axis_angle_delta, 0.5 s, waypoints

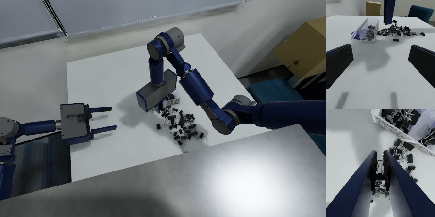R 460 -80 81, 0 0 -100, 50 -86 1, 9. L 464 124 86, 11 -93 -35, -99 -12 0, 86. Base. Head -14 58. Camera 117 -14 655, 51 -13 -85, -25 -97 0

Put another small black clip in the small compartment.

right position: 1.7 0.4 0.8; rotation: 0.20 -0.21 0.96 18.2; gripper: 0.0
left position: 0.1 0.0 0.0; rotation: 0.62 -0.02 0.78 0.8
base: 0.0 0.0 0.0
head: 0.2 -0.4
